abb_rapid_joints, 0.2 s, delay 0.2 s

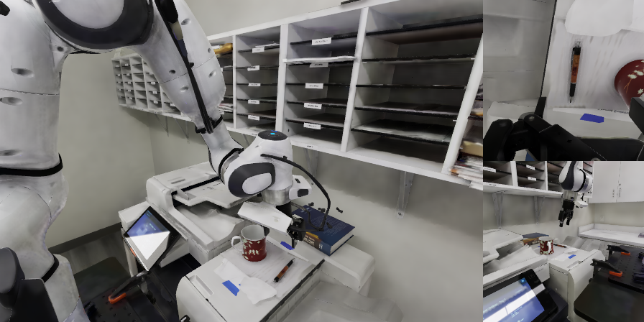R joints -30 14 12 -138 7 164 -31, 521 -158 157, 20 2 -98, -9 100 0, 88. Camera 10 -467 616, 70 63 -33, 67 -74 -1
MoveAbsJ [-30.4,14.4,12.5,-137.9,6.7,163.9,-31.4], vmax, fine, tool0;
g_MoveTo 87.6;

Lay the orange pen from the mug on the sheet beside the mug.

MoveAbsJ [-30.4,14.3,12.5,-138.0,5.9,163.6,-30.4], vmax, fine, tool0;
